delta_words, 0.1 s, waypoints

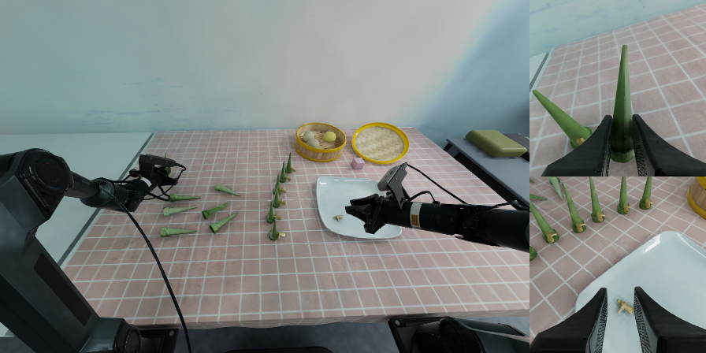R 243 414 280, -56 60 57, 71 1 70, 23. L -367 457 469, -3 41 91, 96 25 -8, 17. Camera 515, 0 72 69, 100 0 0

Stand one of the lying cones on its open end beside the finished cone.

R near 1 tipaway 0 open 1 L left 6 down 2 away 18 tipaway 11 ccw 1 tipright 14 close 17
